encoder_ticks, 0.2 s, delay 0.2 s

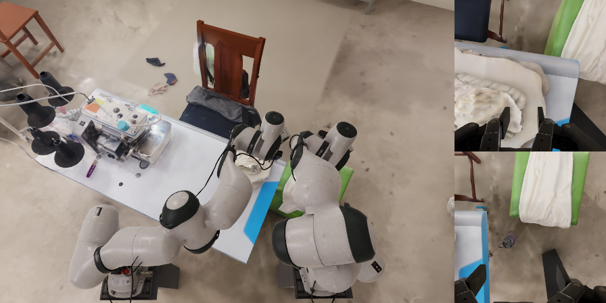R joints -53 -36 57 -163 46 133 -11, 344 -410 158, 3 2 -100, -42 -91 -4, 89. L joints 85 -69 -114 -75 -63 107 -12, 427 -201 100, 2 -1 -100, -29 -96 1, 40. Camera -145 -40 1288, 46 1 -89, -1 -100 -2
1445,1636,2701,192,2569,3564,1919,89,3014,1259,749,1192,1332,3269,1911,40

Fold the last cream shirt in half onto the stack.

1442,1642,2703,195,2570,3568,1920,89,2974,1329,804,1112,1367,3220,1951,71
